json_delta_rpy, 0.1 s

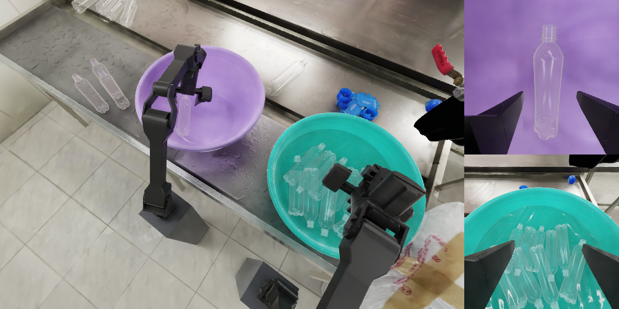R 358 -232 290, 77 0 -64, 0 -100 0, 86. L 376 431 89, -16 20 -97, 59 -76 -26, 69. Camera 21 -53 840, 34 23 -91, 59 -81 1

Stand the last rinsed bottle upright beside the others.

{"left": {"position": {"x": -0.4, "y": 1.1, "z": -4.9}, "rotation": {"roll": -0.1, "pitch": 0.2, "yaw": 0.0}}}
